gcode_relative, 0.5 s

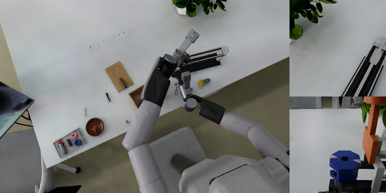R 588 -172 85, 98 -16 -15, -16 -99 0, 25. L 585 -199 218, 30 -64 -70, -91 -42 0, 23. Camera 283 172 1120, 20 -9 -98, -41 -91 0

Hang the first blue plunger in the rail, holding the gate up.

T1 G91 G1 X-1.7 Y-12.2 Z-0.3 A0.0 B0.0 C0.0 S11.6
T2 G91 G1 X0.1 Y0.0 Z0.3 A0.0 B0.0 C0.0 S8.0
